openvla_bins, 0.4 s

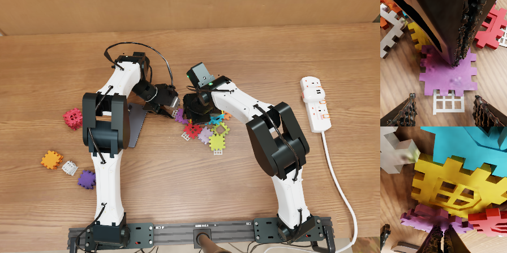R -14 -36 946, -46 33 83, 27 94 -22, 0. L -61 -59 958, 64 46 62, -39 88 -26, 46. Camera 908, -1 -33 -94

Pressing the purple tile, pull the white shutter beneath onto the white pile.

129 129 130 126 129 127 0 128 129 131 128 128 128 138
